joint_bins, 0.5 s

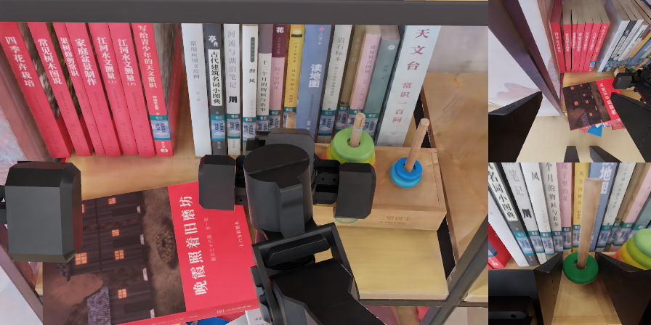R joints 18 112 65 25 20 8, 534 -70 73, 93 -5 -35, -6 -100 0, 38. L joints -1 75 89 -55 -1 1, 359 176 269, 75 0 -66, -1 -100 -2, 86. Camera 105 -26 650, 58 1 -81, 1 -100 0

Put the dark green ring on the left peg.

128 135 123 139 128 128 149 128 128 128 128 128 128 255
